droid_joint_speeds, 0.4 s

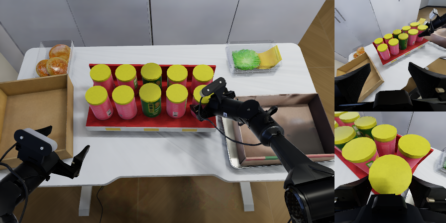R joints 13 98 -64 56 24 -70, 431 -112 125, 59 45 -67, 61 -79 -1, 80. L joints 35 42 -46 -50 66 71, 228 252 264, 81 -25 -54, -40 -90 -19, 99. Camera -7 1 846, 48 1 -88, 1 -100 0

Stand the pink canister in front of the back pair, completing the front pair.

[-0.05, -0.13, 0.05, -0.11, 0.08, 0.10, 0.19, 0.00, 0.00, 0.00, 0.00, 0.00, 0.00, 0.00]
